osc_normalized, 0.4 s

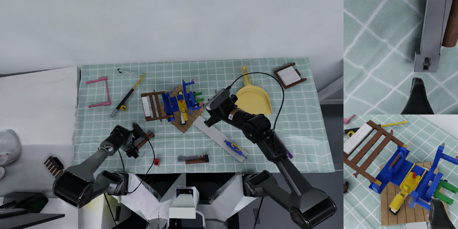R 275 -96 307, 55 53 -64, 70 -71 1, 22. L 148 253 66, -8 12 -99, -76 -65 -2, 46. Camera 0 -11 1062, 30 6 -95, 1 -100 -6

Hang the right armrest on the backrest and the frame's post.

[0.000, 0.000, 0.000, 0.000, 0.000, 0.000, 0.55, -0.009, 0.001, -0.007, 0.002, 0.005, 0.007, 0.06]
